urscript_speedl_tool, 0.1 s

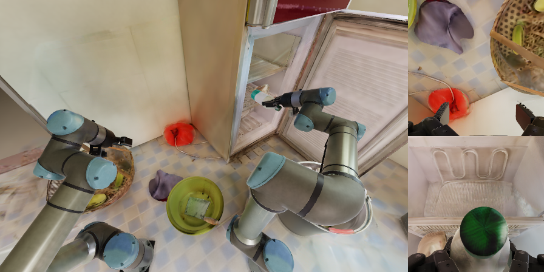R 361 519 773, -45 54 71, -84 0 -54, 65. L -407 546 479, -1 88 48, -100 -1 0, 88. Camera 967, -2 72 70, 100 2 0

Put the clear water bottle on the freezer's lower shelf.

speedl(in_tool([-0.057, 0.001, 0.095, 0.00, -0.06, 0.01]), a=5) # right
rq_move(183) # right
speedl(in_tool([0.000, 0.000, 0.000, 0.00, 0.00, 0.00]), a=5) # left
rq_move(0) # left
